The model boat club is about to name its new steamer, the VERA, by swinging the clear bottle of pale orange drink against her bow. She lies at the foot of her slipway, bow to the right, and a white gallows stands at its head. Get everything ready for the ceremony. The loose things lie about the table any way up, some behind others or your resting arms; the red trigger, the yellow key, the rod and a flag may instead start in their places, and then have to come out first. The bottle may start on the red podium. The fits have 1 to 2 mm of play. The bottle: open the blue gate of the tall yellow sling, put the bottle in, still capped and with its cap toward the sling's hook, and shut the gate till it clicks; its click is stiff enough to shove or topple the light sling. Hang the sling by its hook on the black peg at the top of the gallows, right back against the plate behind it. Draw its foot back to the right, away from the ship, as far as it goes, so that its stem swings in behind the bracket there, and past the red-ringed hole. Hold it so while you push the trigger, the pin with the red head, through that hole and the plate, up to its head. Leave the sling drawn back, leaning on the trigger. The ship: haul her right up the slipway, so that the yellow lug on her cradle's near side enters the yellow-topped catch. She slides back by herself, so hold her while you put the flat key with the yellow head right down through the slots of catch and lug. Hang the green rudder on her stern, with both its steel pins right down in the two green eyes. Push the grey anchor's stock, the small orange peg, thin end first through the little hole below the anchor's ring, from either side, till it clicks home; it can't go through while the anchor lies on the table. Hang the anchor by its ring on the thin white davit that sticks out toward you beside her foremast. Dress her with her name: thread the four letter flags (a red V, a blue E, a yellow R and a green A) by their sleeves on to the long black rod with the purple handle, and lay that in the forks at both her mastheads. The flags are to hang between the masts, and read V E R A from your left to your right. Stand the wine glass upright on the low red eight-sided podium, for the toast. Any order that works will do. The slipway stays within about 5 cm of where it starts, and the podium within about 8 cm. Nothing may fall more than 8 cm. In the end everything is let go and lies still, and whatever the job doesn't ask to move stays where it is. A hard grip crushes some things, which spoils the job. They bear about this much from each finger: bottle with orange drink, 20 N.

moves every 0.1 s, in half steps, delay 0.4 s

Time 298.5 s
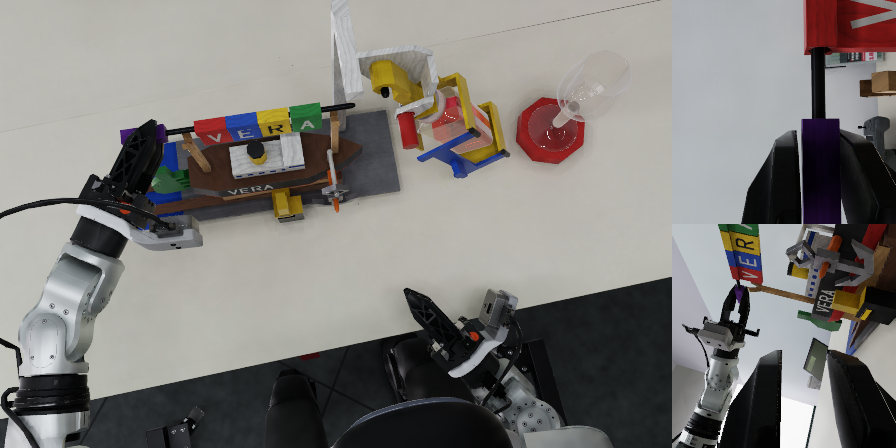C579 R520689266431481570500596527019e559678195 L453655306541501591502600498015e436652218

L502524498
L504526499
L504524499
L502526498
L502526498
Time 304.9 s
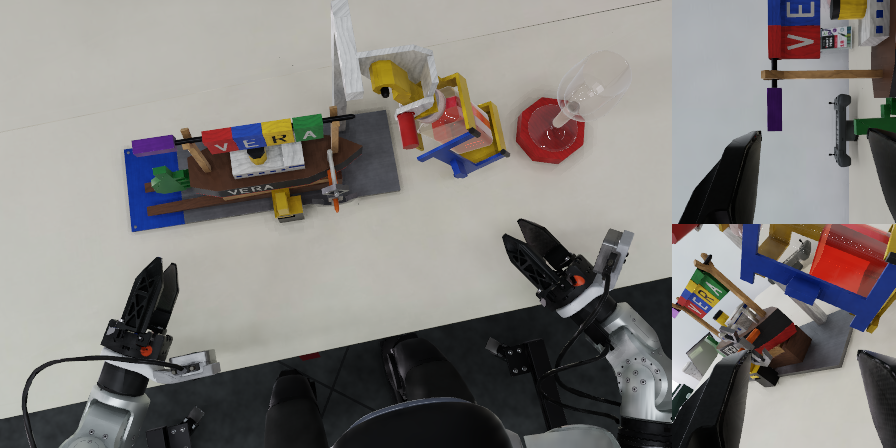C579 R551681285434502575554570546049e579675207 L454671273533498594503600501043e437641196

R505514527487512505500 L557516512488504481500
R505514526486512507500 L557514512488504481500
R508516530484516507500 L568512516490504482500
R508516538484518509500 L583506521491504476500
R507514528486514507500 L561508513491504486500
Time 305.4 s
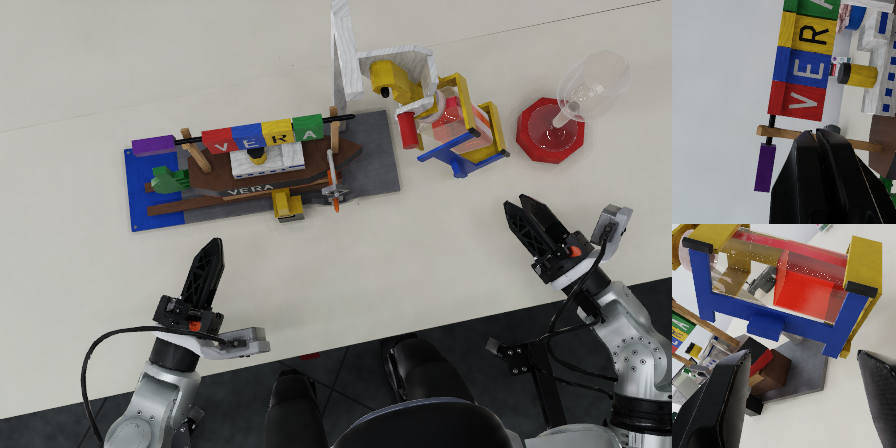C579 R552683294443508582556576532049e579677213 L468670279534496594520598497000e437651198

R506516530486512507500 L561510513491504486500
R505516534484514509500 L570506516493504484500
R506518542482516510500 L585502522494504480500
R504516529486512507500 L561506511494504489500
R501512515491506504500 L561506511494504491500e547544530
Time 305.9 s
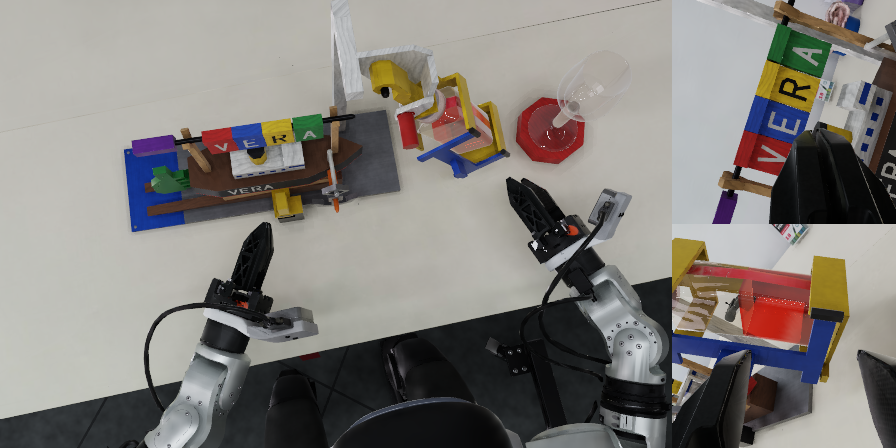C579 R554685301452514586556581518049e577679218 L481671283534496594536593491000e442666203

R499506504 L568506516494502489500e558546536
L583498523497502485500
R496500501 L558502514497502493500
R496500501 L559504510495502495500
R498500502 L569502512495502495500
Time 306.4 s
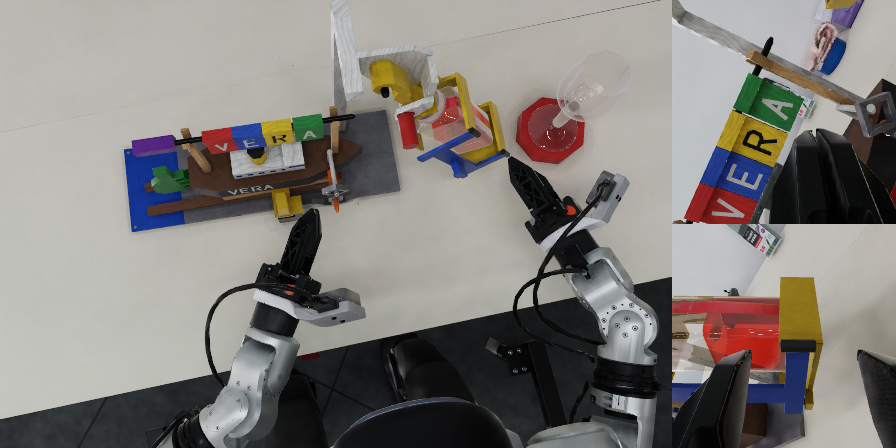C579 R556688306458521589554584506049e576681222 L495672288535496594548587486000e451677211

L582498517496502491500
L561502513
L551502509496500499500
L548496506
L550492504498502498500
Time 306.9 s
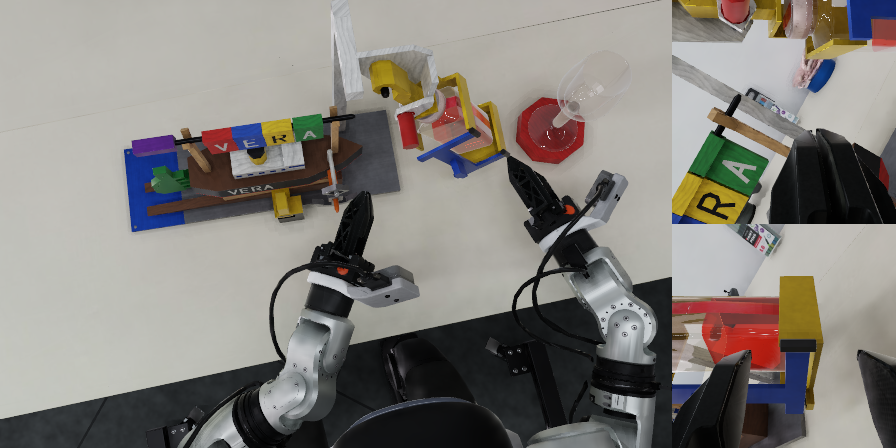C579 R555688307458521589553584505049e576681222 L510673293534497594555581483000e464684220

L540494504
L536492501
L533490501502502500500
L531488498
L527488499502502498500
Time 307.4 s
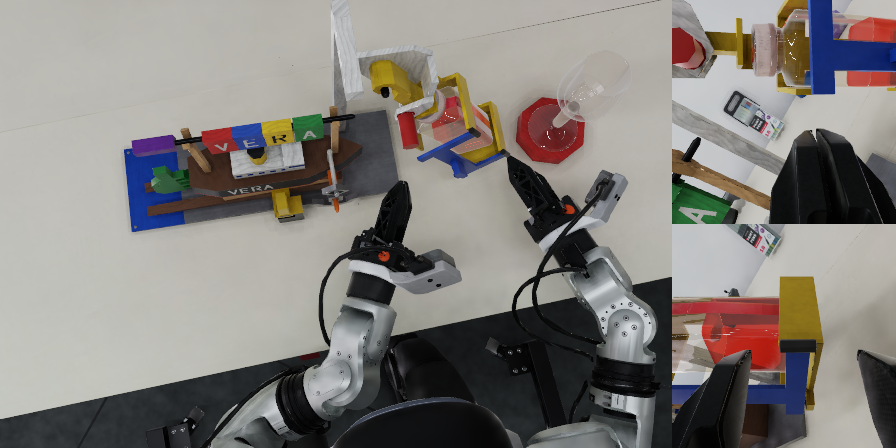C579 R555688307458521589553584506049e576681223 L519674296532500595558579481000e474685226

L527488499
L529486498
Re491506502 L525486497504504499500
Re491506502 L520486494504504499500
L516484493504506499500
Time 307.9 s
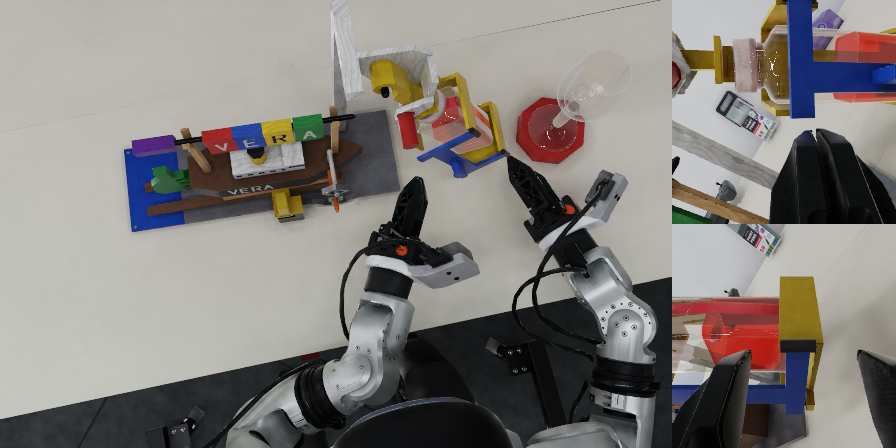C579 R555688307458521589553584506049e575681223 L524675297531502595558579479000e479685228

L516482493504506499500
L516482493504506499500
L514484493505506497500
L511486494504504499500
L507490495
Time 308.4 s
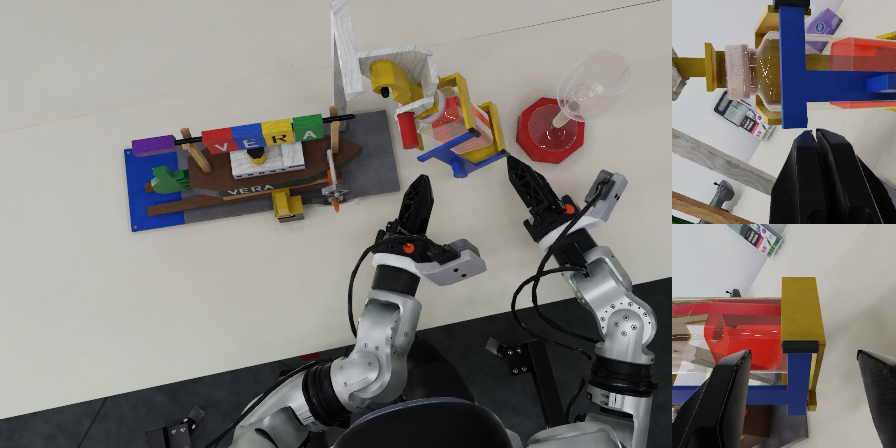C579 R555688307458520589553585506049e575682223 L525675298530503595558579479000e481685229

L502496498
hold
hold
hold
R494500511 L501500506
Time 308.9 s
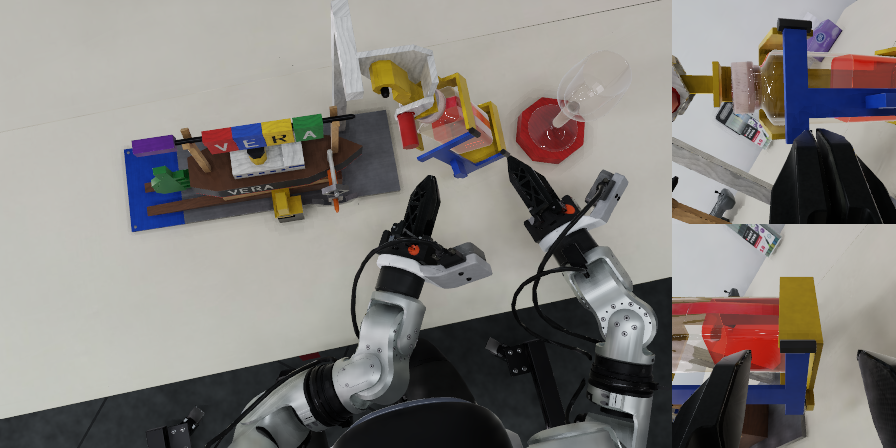C579 R555688307458521589553584506049e574682223 L527673297533501595558579479000e481685229

R490504520 L500498510
R486508528 L497500514
R488512526 L498502512
R489510522 L498504510
R490508516 L498502508
R491506514 L501502506
R493506515 L500502510
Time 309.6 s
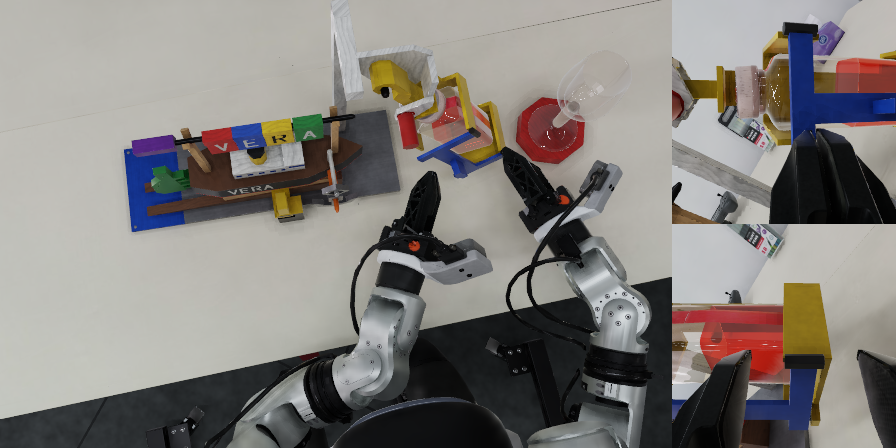C579 R554688310458520589553584506049e574682226 L527673298533500594558579480000e481684230

R493506515 L500502512
R491504513 L498500512
R492502509 L498500508
R494500507 L499502504
R495500505
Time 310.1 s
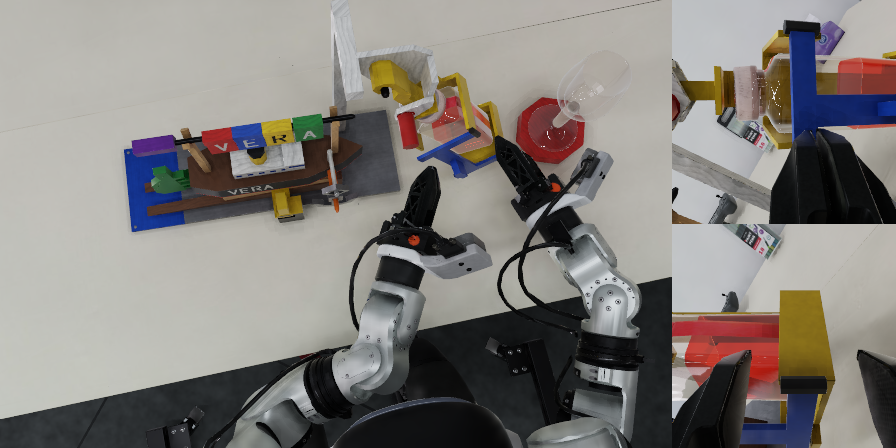C579 R552689314458521589553584505049e572683230 L527673300533500594558579480000e481684231

R495500503
R495498503502500498465
R495498503502498500465
R496498501502498500478
R498500502500500500488
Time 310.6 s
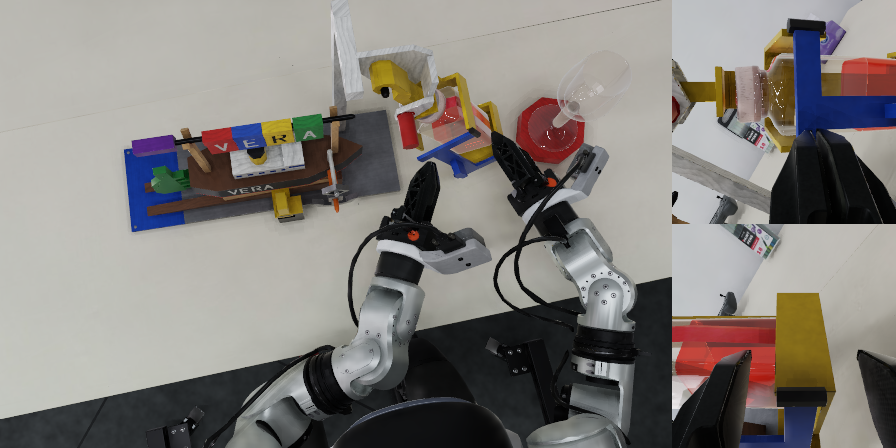C579 R551690315459521588554584505049e572683231 L527673301533500594558579480000e481684231

R498500500500500500488
R498500500500500500489
hold
hold
hold
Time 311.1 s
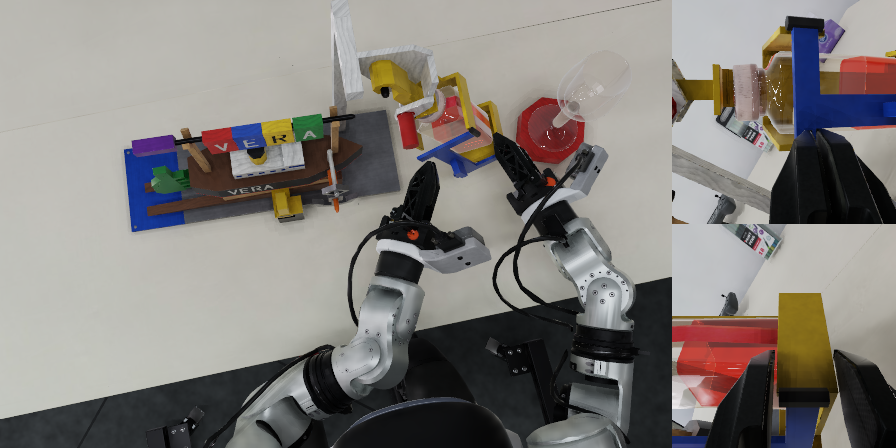C579 R551690316458520589553584506026e572683231 L527673301533501595558579479000e481684232

hold
L500500502
L499500504
L499500506
L498500508
L498502510
L496502509
L496502509
L496500509
L495502513500500498500
L493502513
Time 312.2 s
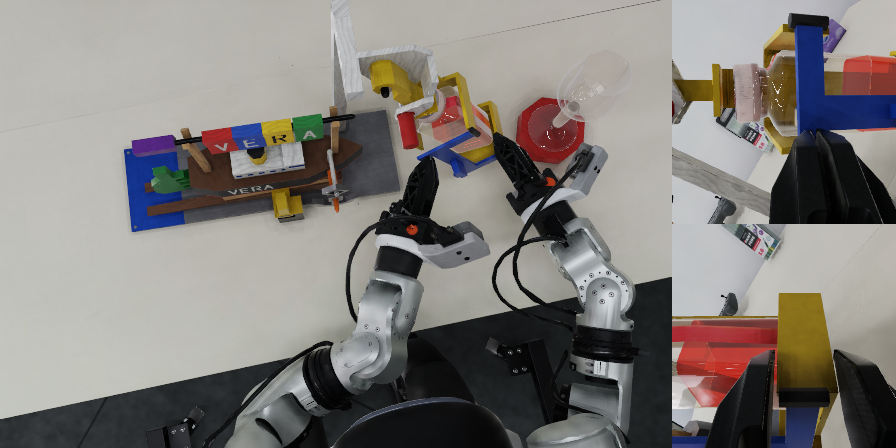C579 R551690316459520589554584506026e572683231 L526673303533501595558579479000e481683232

L494502511
L494502511
L496502507
L493502507
L491502506
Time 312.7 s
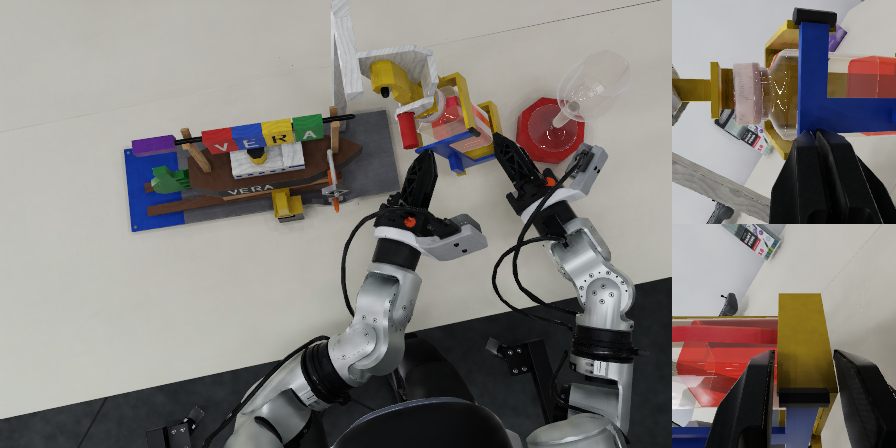C579 R551690316459520589554584506026e572683231 L526673305533500594559578479000e481683233

L500500500500500500500
hold
hold
hold
L500500492
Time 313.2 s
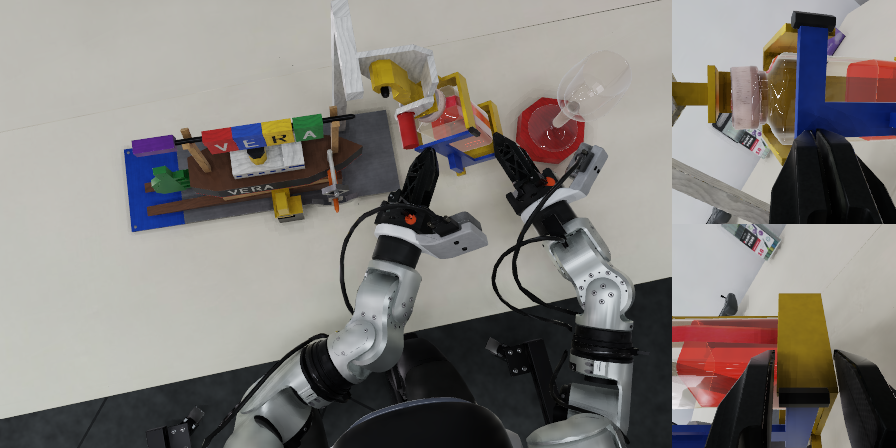C579 R551690316459520589554584506026e572683231 L527673305535500594559578478000e481683233

L502500482
L499502467504502501540
L495502456507504504540
R502498500500500500522 L476506446515512505539
R500498500500500500523 L464504437521520506519
R504498503502502498515 L464502446519522506506
R507498504 L469494445517526497500
R505498503 L461498443515528495500
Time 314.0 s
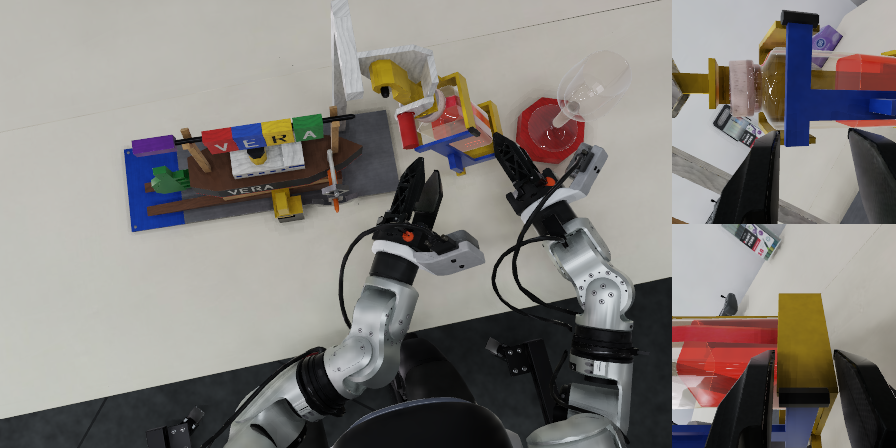C579 R551690315458521588553584506029e572683231 L526674300536498593558579479038e478684229

R504500501 L463500453511522494500
L459492459503524484500
L447492460494524478500
L439490471482518476500
L446476485475510470500
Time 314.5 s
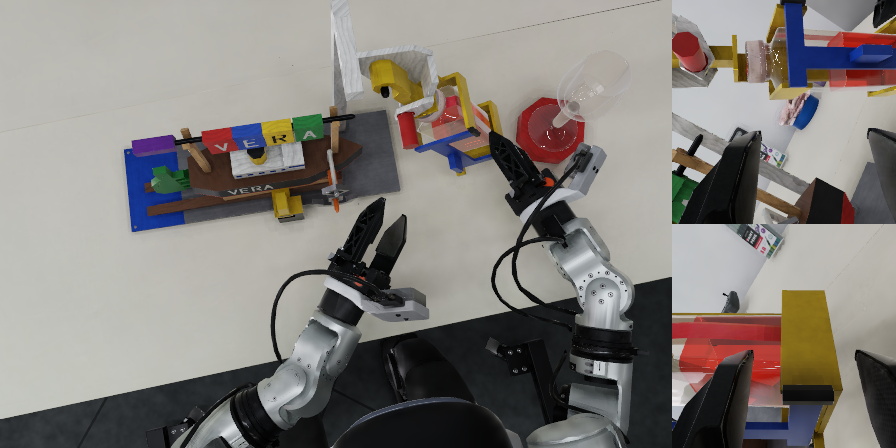C579 R550690315458520588553584506047e572683231 L515677288550489586551584480050e460682218

R507498485 L458472497474494478500
R515494468 L463474503473480490500
R520488453 L471478500483472505500
R520484453 L476488497489470512500
R513484466 L482496496495478513500
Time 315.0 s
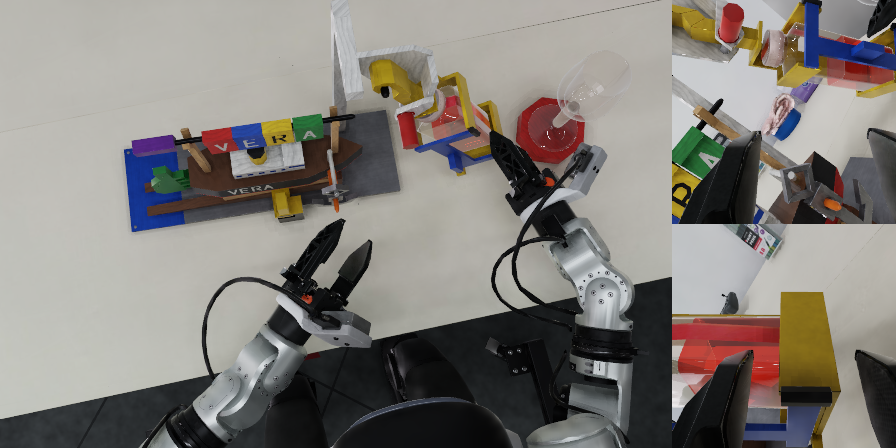C579 R551690315458520589554584506047e572683230 L505675282559489580559574467050e448675211

R512484472 L489500496498484512500
R510488473 L491500496500488512500e513512495
R512490474 L493500494502488511500e516514493
R509490477 L493502494502490511500
R508492479 L495504495500492508500
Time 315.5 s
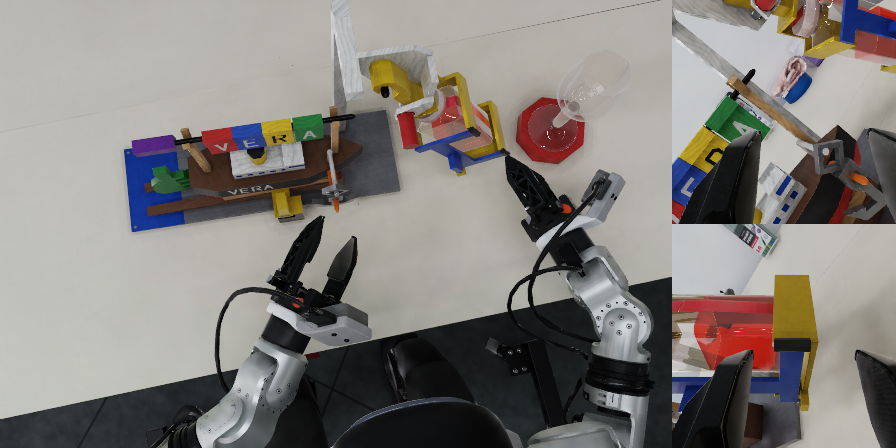C579 R555689307459521589555584505047e574682222 L500671282544497590564571471050e448675210

R508494481 L495502495499494506500
R508496483 L495500497499494506500
R508496483 L495502497501494506500
R507496485 L497502495501494506500
R504496491 L497502495499496504500e510508490
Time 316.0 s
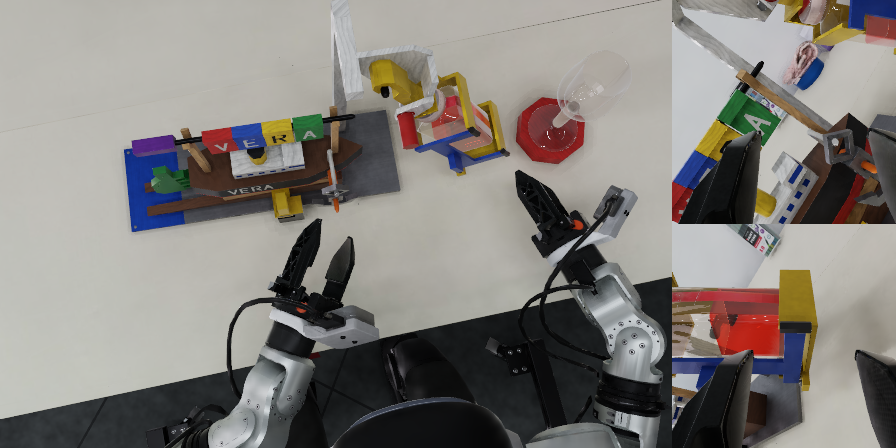C579 R557687302459520589555584506047e575681218 L500670281538498593561575476050e451678210

R503498495 L496502497e508506489
R501500496 L496502499
R501500496 L496502499
R501500496
R503502496
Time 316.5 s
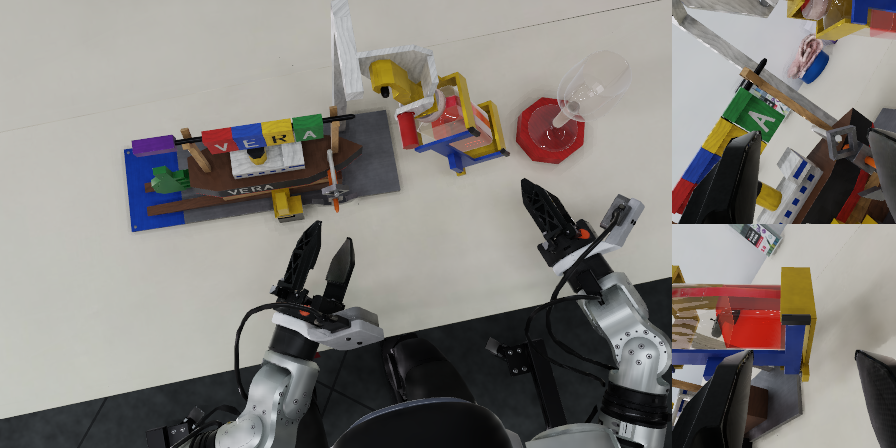C579 R559686299459520589554584506047e576680215 L499670281535499594560577478050e452679210

hold
hold
hold
hold
hold
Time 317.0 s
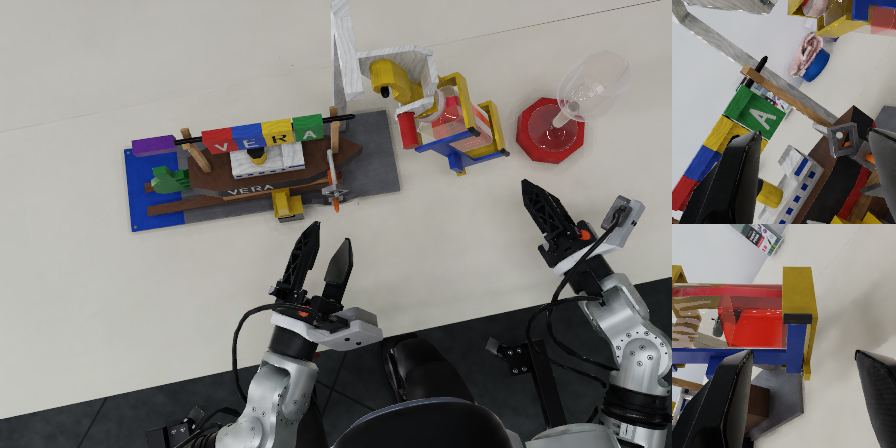C579 R559686299459520589554584507047e576680215 L499670281534499594560577479050e453679209

hold
hold
hold
hold
hold
hold
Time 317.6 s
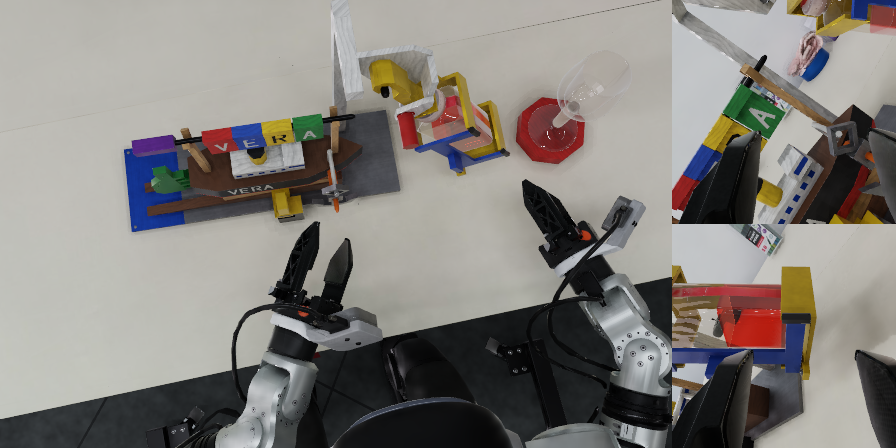C579 R559686299459520589554584506047e576680215 L499670281534500594560577478050e453679209

hold
hold
hold
hold
hold
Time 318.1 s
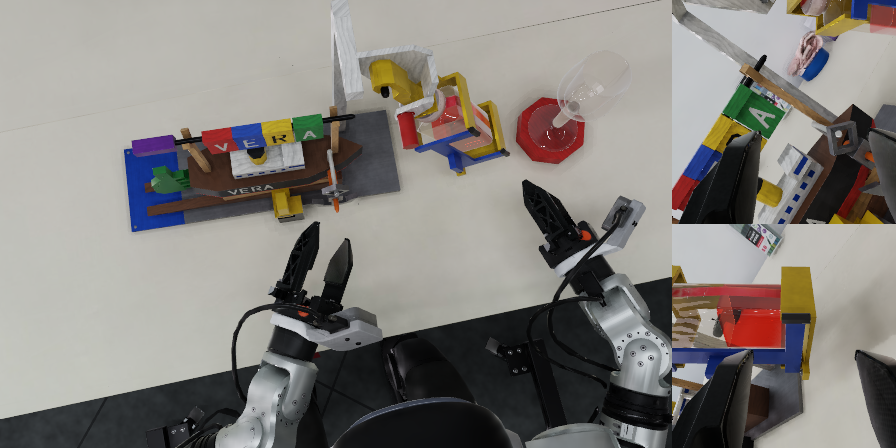C579 R559686299459520589554584506047e576680215 L499670281534500594560577478050e453679209

done
